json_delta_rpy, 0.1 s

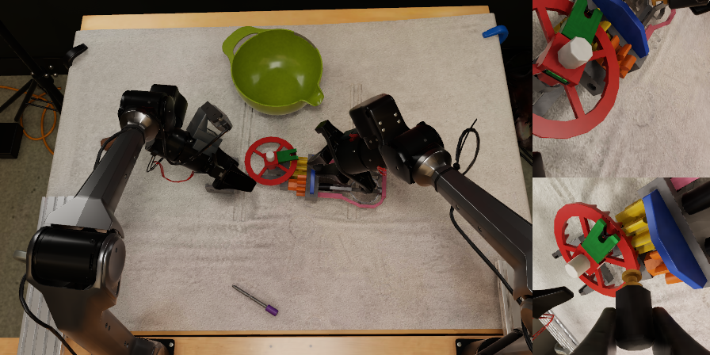R 324 -17 123, 16 63 -76, -57 -57 -59, 18. L 315 125 109, -18 -75 -63, -64 -40 66, 92. Camera -33 17 968, 37 6 -93, 0 -100 -7

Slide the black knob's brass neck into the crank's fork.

{"right": {"position": {"x": 4.6, "y": 0.4, "z": -1.1}, "rotation": {"roll": -0.7, "pitch": 3.1, "yaw": -2.3}, "grip": 0.00}, "left": {"position": {"x": 3.2, "y": 5.0, "z": -3.3}, "rotation": {"roll": 0.9, "pitch": -3.1, "yaw": -2.4}}}
